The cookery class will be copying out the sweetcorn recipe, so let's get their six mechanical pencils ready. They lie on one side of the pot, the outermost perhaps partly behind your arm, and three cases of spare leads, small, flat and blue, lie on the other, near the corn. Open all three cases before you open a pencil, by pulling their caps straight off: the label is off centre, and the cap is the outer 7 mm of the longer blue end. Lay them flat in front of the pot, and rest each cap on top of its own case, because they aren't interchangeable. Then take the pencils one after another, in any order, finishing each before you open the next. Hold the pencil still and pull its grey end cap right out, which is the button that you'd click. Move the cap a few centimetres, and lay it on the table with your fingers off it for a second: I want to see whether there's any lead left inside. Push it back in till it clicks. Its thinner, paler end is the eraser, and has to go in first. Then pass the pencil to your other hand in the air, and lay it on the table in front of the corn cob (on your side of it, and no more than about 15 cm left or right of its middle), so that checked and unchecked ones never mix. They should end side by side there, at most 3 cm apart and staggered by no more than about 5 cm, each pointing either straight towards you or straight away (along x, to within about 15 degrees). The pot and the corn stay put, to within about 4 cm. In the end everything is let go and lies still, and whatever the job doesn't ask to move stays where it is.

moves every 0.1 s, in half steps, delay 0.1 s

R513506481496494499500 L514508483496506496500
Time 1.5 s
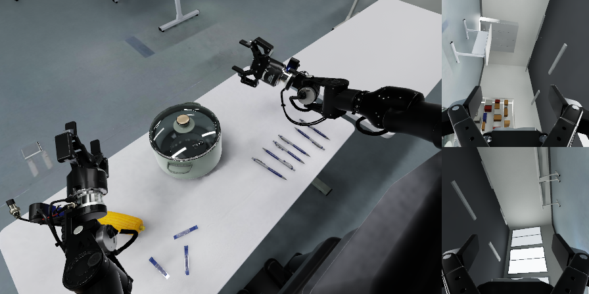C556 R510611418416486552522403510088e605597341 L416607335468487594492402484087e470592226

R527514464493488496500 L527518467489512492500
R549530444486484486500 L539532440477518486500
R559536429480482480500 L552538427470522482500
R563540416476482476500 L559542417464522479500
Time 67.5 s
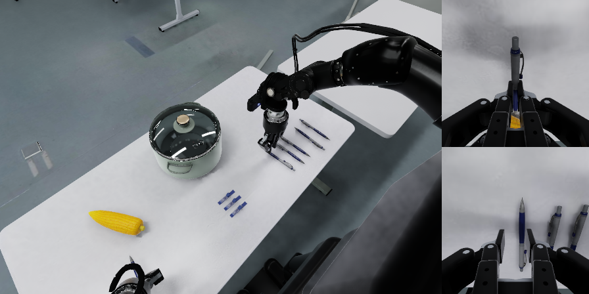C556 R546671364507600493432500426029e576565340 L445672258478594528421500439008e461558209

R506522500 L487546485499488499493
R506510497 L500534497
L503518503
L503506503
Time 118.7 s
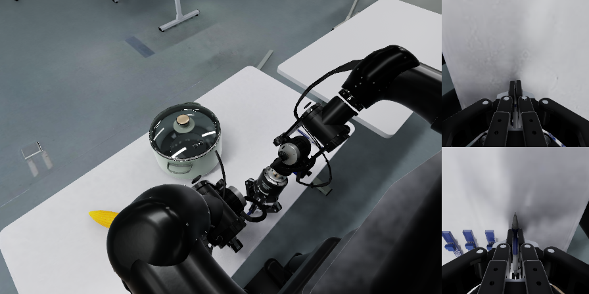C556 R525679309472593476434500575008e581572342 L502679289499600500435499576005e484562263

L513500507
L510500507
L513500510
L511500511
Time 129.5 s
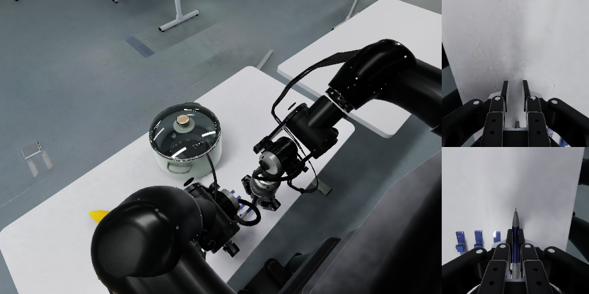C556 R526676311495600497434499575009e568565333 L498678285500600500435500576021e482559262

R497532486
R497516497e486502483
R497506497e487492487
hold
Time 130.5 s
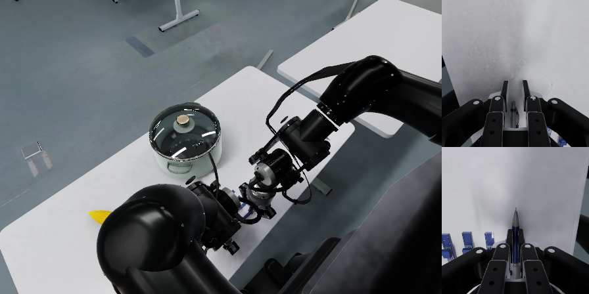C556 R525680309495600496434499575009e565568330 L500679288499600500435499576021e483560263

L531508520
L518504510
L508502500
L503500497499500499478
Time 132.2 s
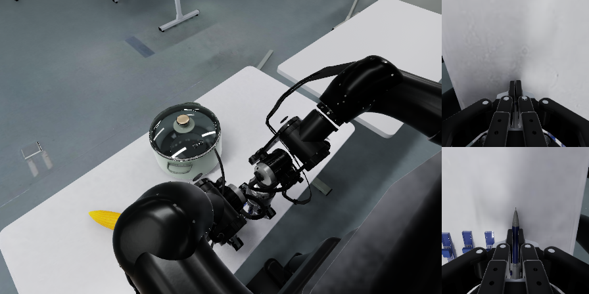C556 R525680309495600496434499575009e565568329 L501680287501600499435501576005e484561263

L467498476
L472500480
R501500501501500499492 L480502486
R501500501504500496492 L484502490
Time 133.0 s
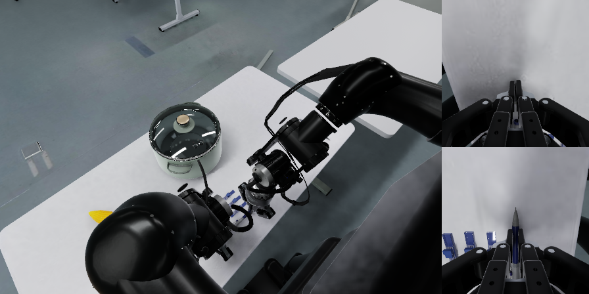C556 R525679309496600498434499576008e564569329 L495680283500600499435501576005e480560260

hold
hold
L497500500501500501517
L499500501501500501517
L500500500500500500513
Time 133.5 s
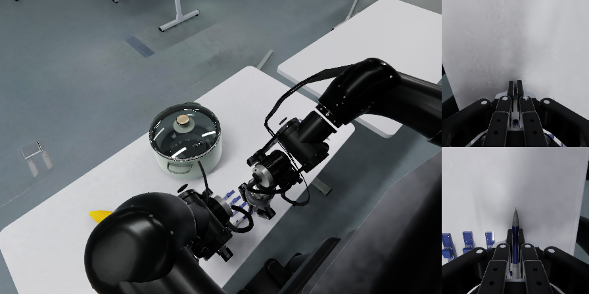C556 R525680309497600498434499575008e564569329 L495680283500600500435500576018e480560260

hold
hold
hold
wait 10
L500500500500500500480
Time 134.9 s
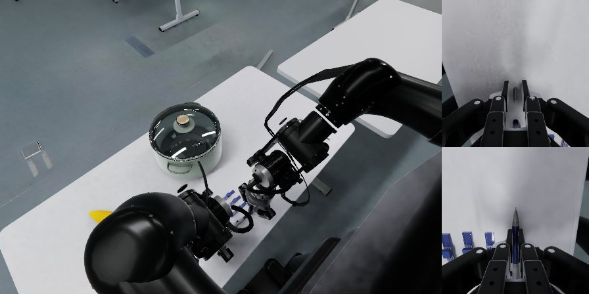C556 R525680309497600498434499575008e564569329 L495680283500600500435500576020e480560260

L500500500500500500480
L500500500500500500490
hold
hold
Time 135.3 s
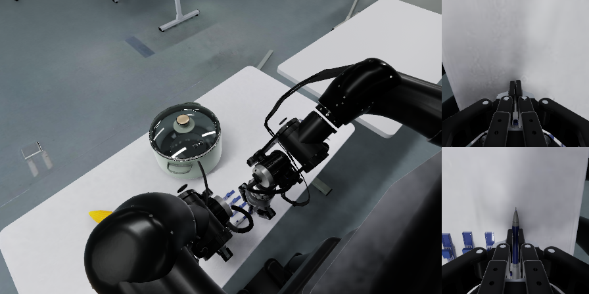C556 R525680309497600498434499575008e564569329 L495680283500600500435500576005e480560261

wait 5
L513498510
L524494521
L529494525
L524498521
L519500513
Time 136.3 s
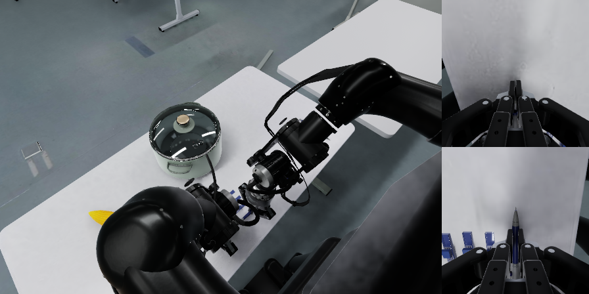C556 R525680309497600498434499575008e564569329 L498679286500600500435500576005e482560262

L514500508
L509500503
L506500500
hold
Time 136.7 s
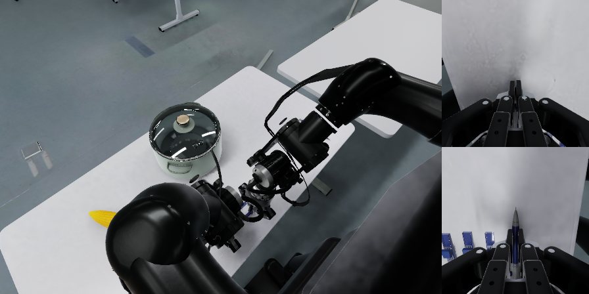C556 R525680309497600498434499575008e564569329 L500679288500600500435500576005e484561263

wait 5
L503500500
L504500501
L507500504
L507500507
L506500508
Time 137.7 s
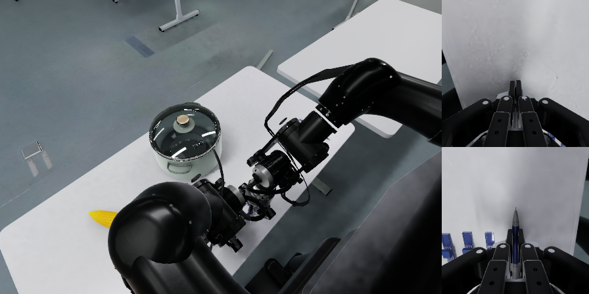C556 R525680309497600498434499575008e564569329 L501679288500600499435500576005e484561264

L509500508
L510500510
L513500513
L514500514
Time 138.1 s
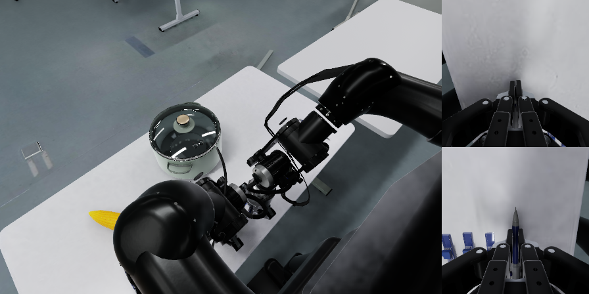C556 R525680309497600498434499575008e564569329 L502679290499600499435500576005e485561265

L511500511
L510500510
L511500511
L504500504
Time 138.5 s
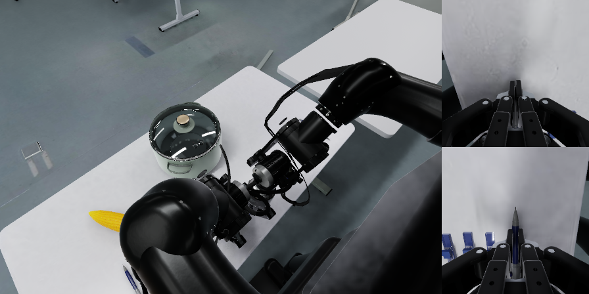C556 R525680309497600498434499575008e564569329 L504679291500600500435500576005e486562265

hold
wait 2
L501500501500500500528
L501500501500500500528
L500500503500500500522
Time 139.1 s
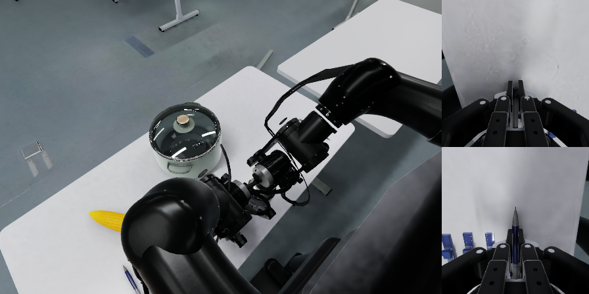C556 R525680309497600498434499575008e564569329 L504679291500600500435500576026e486562265

L497500500500500500505
hold
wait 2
R499480499499500501492 L497480497506500494500
R499460499497500503492 L496460496510500490500
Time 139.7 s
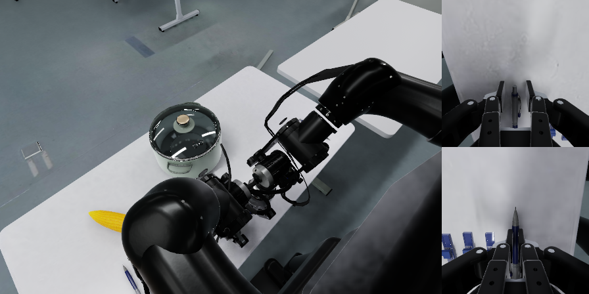C556 R525679308497600497434500575008e564568329 L505678290502600501435501576031e484560264

R487450499499500504492 L502442510518498481500
R477450495497500506492e490446487 L514436520524498473500
R476464487e481454476 L527456529524498473500
R474474489 L537476539522498477500
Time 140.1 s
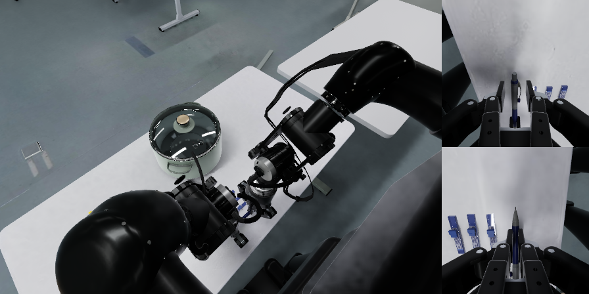C556 R522670306494600495434500576008e564561329 L508668294518597515435500576031e478554257

R486488492 L536498529514500483500
R494494500 L521510518507500490500
L509510508
L506504503
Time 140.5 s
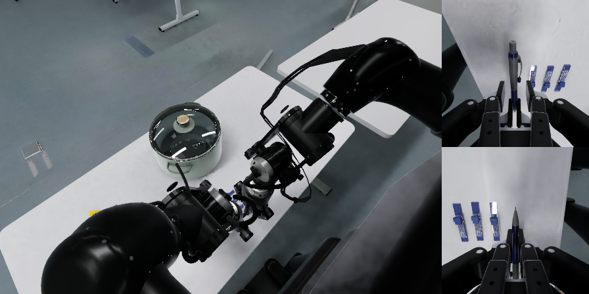C556 R520668305493600495434500575008e563559327 L513668298526594522435500576031e476556255

L503500503501500501469
L501498504501500501469
L501498501500500500481
L501500501500500500493e496506496
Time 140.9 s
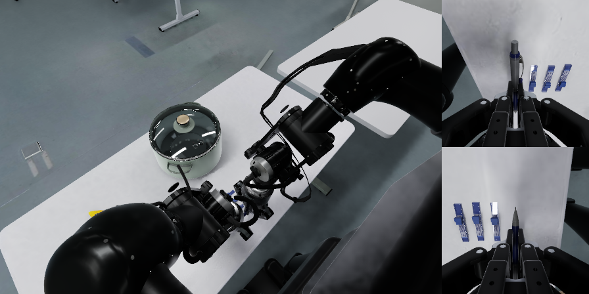C556 R520668305493600495434500575008e563559327 L513668298525594522435500576008e476557255

L501500501500500500493
L501500501501500499493
hold
hold
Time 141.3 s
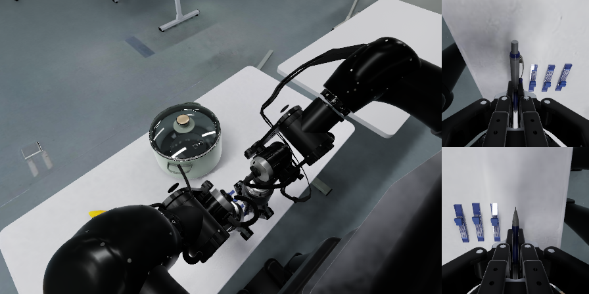C556 R520668305494600495434500575008e563559327 L513668298526594522435500576008e475557255

hold
hold
hold
hold
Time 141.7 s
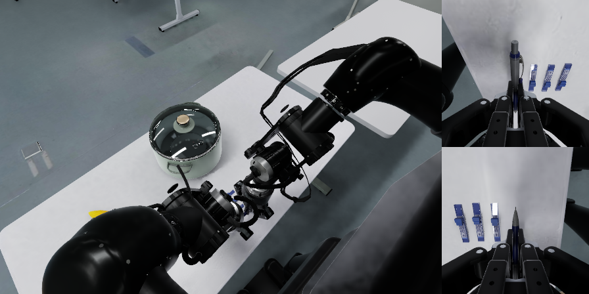C556 R520668305494600495434500575008e563559327 L513668299526594523435500576008e475557255

R500500500499500501516
R500500500499500501516
R501500501500502500513
hold
hold
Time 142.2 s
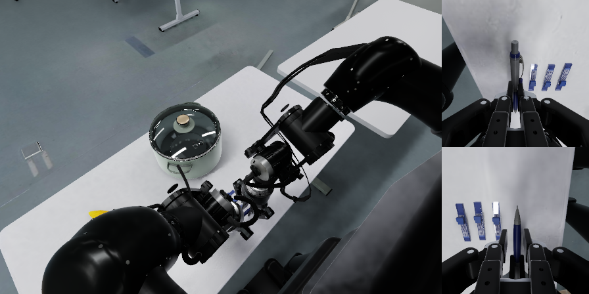C556 R520668305493600495434499575023e563558328 L513668299526594523435500576008e475557254

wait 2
R516488513 L479500485
R530474527 L460500469
R550472555500510503500 L432502455499478501493
R567478577499522504500e560450548 L418502453499456501493
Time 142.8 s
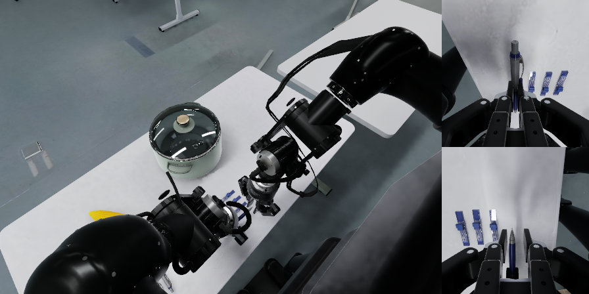C556 R526665309493600494436499576023e568554332 L506668294525594524431499573008e471556249

R581490588497534506507e571458550 L415502453497440500493
R576494588497540509507 L419502457499432499493
R579502583494546509500 L425502460500428500493e470514422
R579504583496550510500 L430502462500426500493e475518425
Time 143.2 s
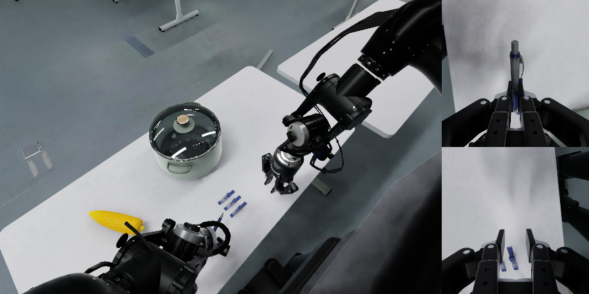C556 R542664326486599494458499591029e584549342 L489669285511594533406499533008e465557235

R579504580496552510500 L433504462499426499493
R579506577497554511500 L433504465500426500493
R579506577497554511500 L432502464500426500493
R580506576499556510500 L433502462500428500493
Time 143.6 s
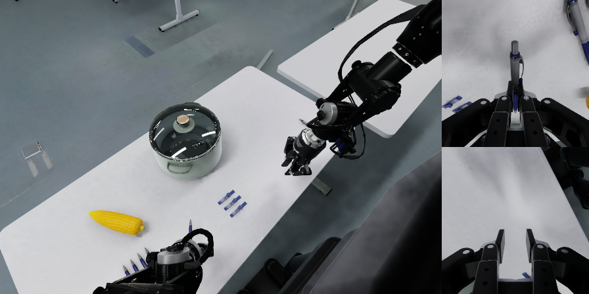C556 R558665342477597499493500600029e603549348 L476669278493594533402500479008e462560224

R577506578502556510500 L428510462500432500493
R577506576503554511500 L428518462500436500493
R581506577503554511500 L443534472499452501493
R581506577503554511500 L469548483500470500493
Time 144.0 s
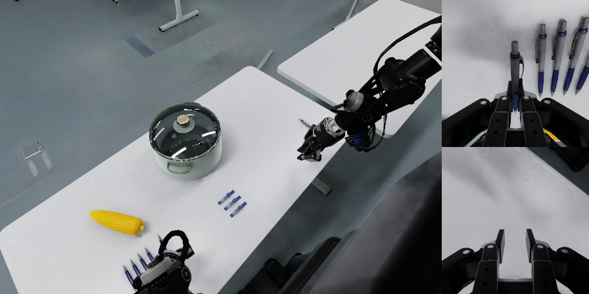C556 R570666355471595509527499596029e618550349 L463672272480594528418500442008e461563220

R581506580504552510500 L491544494499486499493
R584508580504550507500 L500532497
R586508581506546506500 L503514503
R587508583506542506500e549514484 L501504501
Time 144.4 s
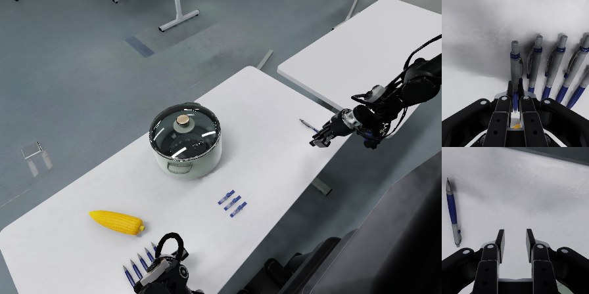C556 R588668373471593524562500578029e632552347 L461679271478594525424500435008e462568221

R578514571504530504500e535518490
R574522559503524503500
R543526534503512500500 Le500494511
R520530514 Le500492511
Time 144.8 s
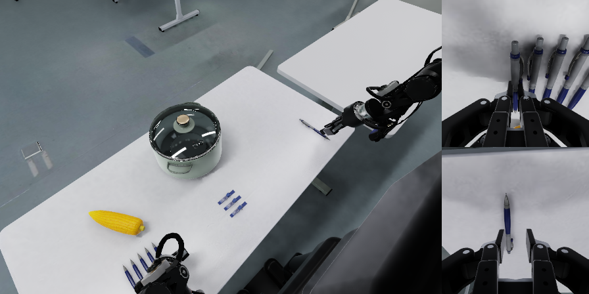C556 R601671386473591531575499567029e636555346 L461680271478594525425500434008e462568221

R501520501
R501508499
hold
hold
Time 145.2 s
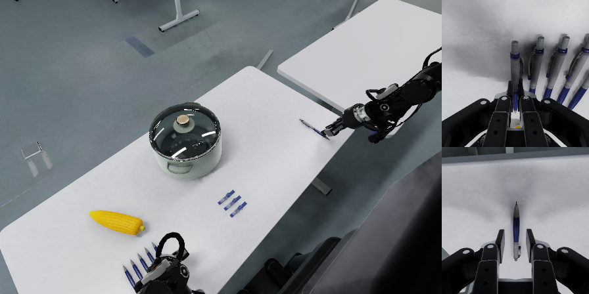C556 R601673386474591531574499567029e635557347 L461679271478594525424500435008e462568222

hold
R499512501 L500500500500500500514
R499524501499502501500 L500502500500500500506
R499528499
R499526499
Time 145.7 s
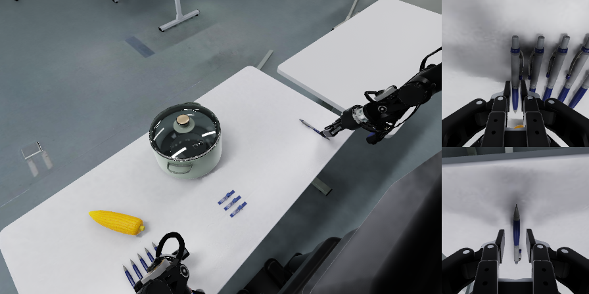C556 R601677386473591531575500566029e634559347 L461679271478594525424500435015e462567222

R499516499 L501482499
R500510497 L501462499
R500504500500500500470 L497460500
R499502501500500500470 L496466501
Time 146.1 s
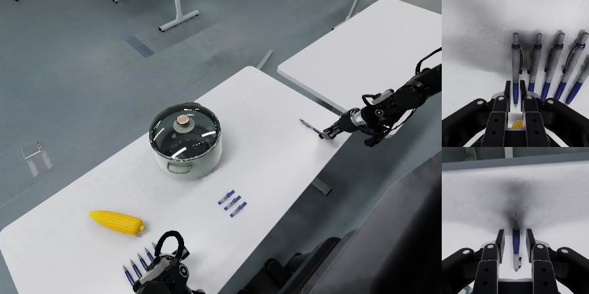C556 R601679386473591531575500566017e632561348 L461674271478594525424500435014e461564221

R499500501500500500483 L499482501
R499500499500500500493 L499492501
R499500499500500500493
R500500500500500500493
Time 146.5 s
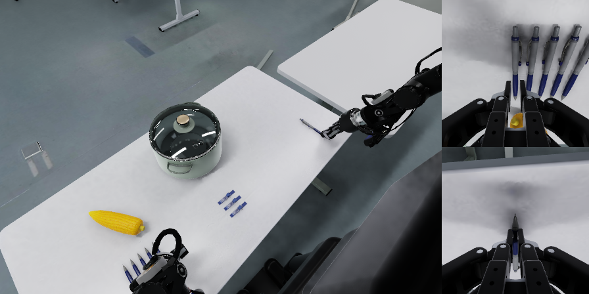C556 R601679386473591531575500566008e633560348 L461672271478594525424500435014e461562221

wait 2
R497476497500498500493 L516492507500506500500
R494454494500494500493 L533484512499510499500
R464452471501484501493 L551488522494536494500
R434462444501474501493 L562496528490558493500
R416480423499464501493 L560498525486570494508
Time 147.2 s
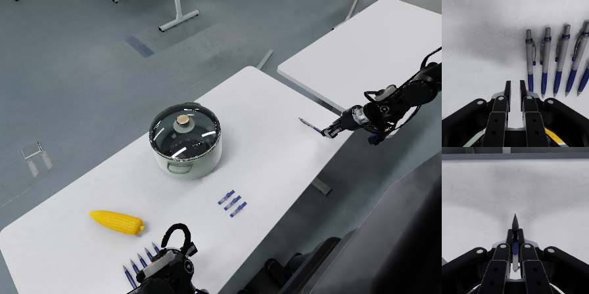C556 R594672379470591527567500574008e634556347 L471670274487596525411500455014e462560224

R417490422500458500493 L555498524484576496508
R416498417500454500493 L551500525484576499506
R416498417500452500493e470510510 L550500524483578500500
R419500420500450500493e468512510 L553500524483578503500
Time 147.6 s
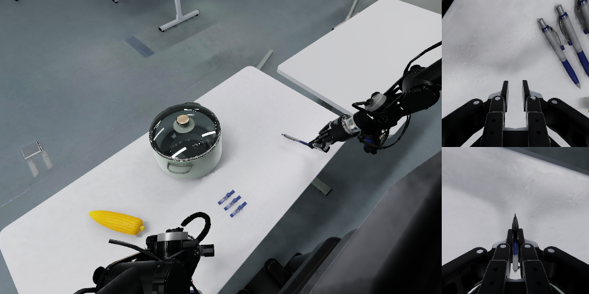C556 R577670363463591517540499592008e628555348 L482670278502599516400500510021e465557235

R426504419499448499493 L551500525483578506500
R426504419497446497493 L557504525485576507500e555480598
R419498420499446499493 L558506526486576509500e569480601
R420498422500446500493 L551520522490564510500
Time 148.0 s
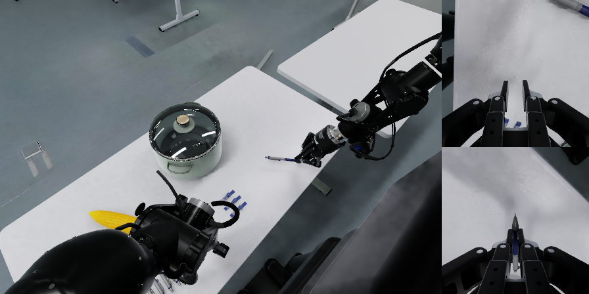C556 R565671349461592504509499600008e620557350 L491670282503600505416500555021e472555249

R420498419500446500493 L543534519493550507500
R419500420500448500493 L526538505494526503500
R419500420500448500493 L510536498499506501500
R419500417501450499493e419516488 L500522497
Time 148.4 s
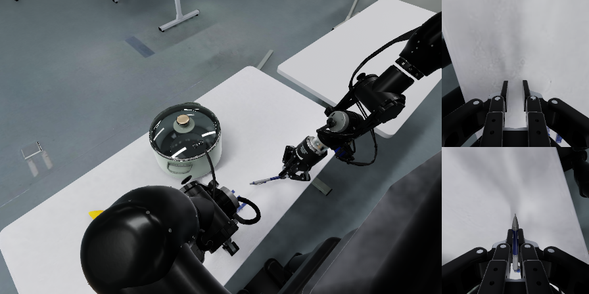C556 R547671331463592487468500595008e603559350 L498677286500600501435499576021e481557261

R417498416501452499493e419520482 L501510499
R419504414500458500493
R420510416500460500493 Le507496507
R439526434500470500493 Le507496507
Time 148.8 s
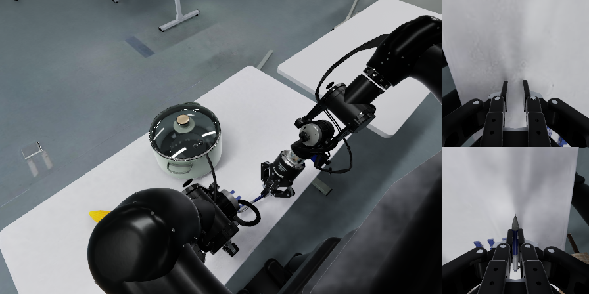C556 R530671315468592477441500581008e588563346 L498678285500600500434500576021e481559261

R459542457501482499493
R484540476501492499493
R498530487
R503518497e506522503
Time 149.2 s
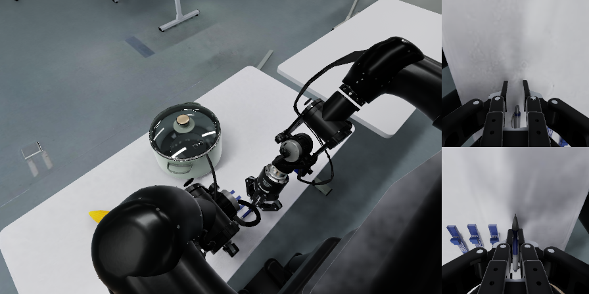C556 R525677309470592476435499576008e579568342 L498678286500600501435499576021e482559262

R500508500e507514504
hold
R503502503
R503500503
